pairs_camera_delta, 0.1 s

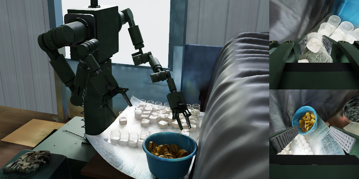R -51 107 1482, 53 84 12, -75 53 -40, 85. L 293 218 1833, 25 90 -35, -93 12 -35, 44. Camera 931, 0 -94 -34

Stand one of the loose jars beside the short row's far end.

L: position x=+6 y=+10 z=-7 rotation rx=+0.0 ry=+0.1 rz=+0.0 grip=-6
